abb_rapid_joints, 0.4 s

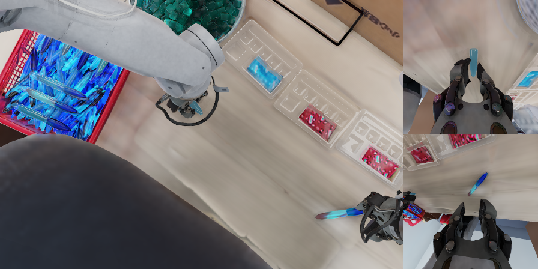R joints 7 -31 -25 -99 39 39 43, 377 -248 106, 0 23 -97, -22 -95 -23, 33. L joints 4 -61 28 -87 -143 30 47, 371 147 22, 0 0 -100, 98 -21 0, 13. Camera 193 -13 972, 14 10 -98, 60 -80 0
T_ROB_R: MoveAbsJ [6.8,-30.6,-25.4,-99.2,38.6,39.2,43.1], vmax, fine, tool0;
T_ROB_R: g_MoveTo 33.3;
T_ROB_L: MoveAbsJ [4.4,-61.4,28.1,-87.1,-143.3,29.5,46.9], vmax, fine, tool0;
T_ROB_L: g_MoveTo 13.4;

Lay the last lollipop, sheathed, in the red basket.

T_ROB_R: g_MoveTo 34.3;
T_ROB_L: MoveAbsJ [-2.1,-57.4,26.4,-95.0,-149.3,30.8,52.6], vmax, fine, tool0;
T_ROB_L: g_MoveTo 0.0;
